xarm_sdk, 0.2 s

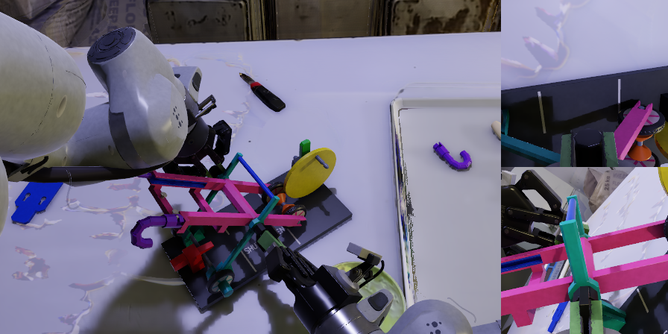R 409 86 128, 79 61 -3, 33 -47 -82, 6. L 546 195 135, 17 -22 -96, 59 -76 27, 20. Camera -8 13 846, 62 13 -78, 9 -99 -9
right.set_servo_cartesian([409.2, 85.9, 128.2, -91.9, -35.2, -51.5])
right.set_gripper_position(63)
left.set_servo_cartesian([545.6, 195.2, 134.8, 164.1, -0.1, 37.6])
left.set_gripper_position(196)

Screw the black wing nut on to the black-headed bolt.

right.set_servo_cartesian([407.8, 87.5, 127.9, -90.5, -33.1, -51.8])
right.set_gripper_position(0)
left.set_servo_cartesian([545.9, 195.0, 134.8, 164.1, -0.1, 37.6])
left.set_gripper_position(324)
